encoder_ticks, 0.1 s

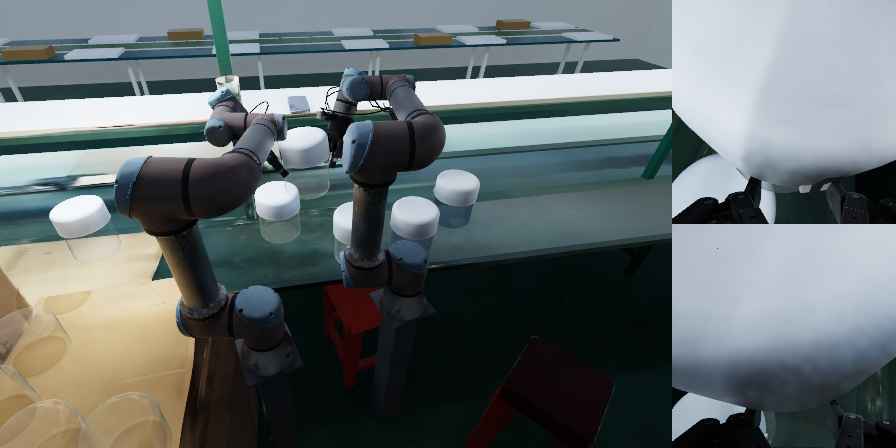R joints 70 -95 94 -73 -72 73, 433 -155 326, -14 37 -92, 98 -5 -17, 61. L joints 64 -95 101 -104 -121 -117, 433 17 333, -12 -51 -85, -99 4 11, 60. Camera -662 319 969, 72 -33 -61, -41 -91 0
2847,967,3119,1213,1233,2883,61,2779,966,3200,865,669,722,60

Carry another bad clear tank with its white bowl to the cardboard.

2876,967,3122,1200,1246,2912,60,2806,958,3201,887,659,755,60
